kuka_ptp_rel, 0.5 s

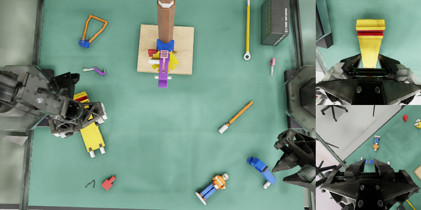R joints 46 -34 49 1 40 -2, -209 -263 181, -42 39 -82, 68 73 0, 28. L joints -15 -2 56 -8 34 -119, -79 248 16, -8 -2 -100, 36 -93 -1, 53. Camera -154 8 795, 17 3 -98, 1 -100 -3

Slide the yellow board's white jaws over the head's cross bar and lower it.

R: GRIP(27.3)
L: PTP_REL {A1 -3.66, A2 -5.11, A3 -6.55, A4 9.28, A5 12.69, A6 -8.48}
L: GRIP(40.5)
